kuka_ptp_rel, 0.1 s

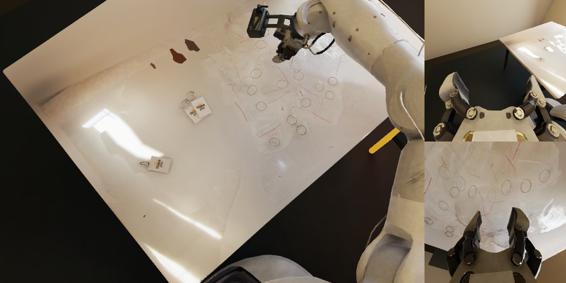R joints -153 46 115 -52 23 -44 46, 545 -464 60, 25 19 -95, 60 -80 0, 58. L joints 100 -56 -152 -121 1 -30 -80, 357 446 318, 89 -37 -26, -39 -92 0, 126. Camera 191 10 1061, 24 -18 -95, -59 -81 0

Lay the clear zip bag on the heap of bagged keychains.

R: GRIP(53.3)
